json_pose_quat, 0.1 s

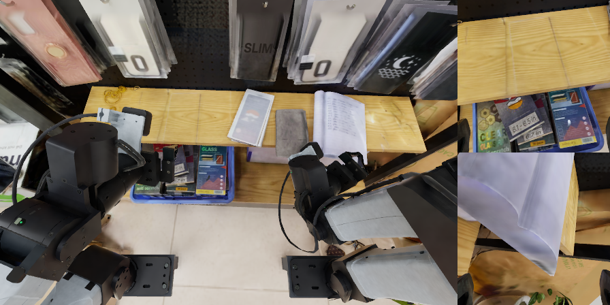R 248 -283 463, 63 -67 -39, 18 -36 91, 94. L 247 167 581, 75 -13 -65, -17 -98 0, 98. Camera 53 3 1000, 40 1 -92, 1 -100 0
{"right": {"position": [0.248, -0.283, 0.463], "rotation": [0.502, 0.792, 0.258, 0.233], "gripper": 0.094}, "left": {"position": [0.247, 0.167, 0.581], "rotation": [0.037, 0.904, -0.079, 0.418], "gripper": 0.098}}

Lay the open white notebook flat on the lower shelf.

{"right": {"position": [0.269, -0.290, 0.483], "rotation": [0.541, 0.771, 0.215, 0.258], "gripper": 0.095}, "left": {"position": [0.248, 0.167, 0.581]}}
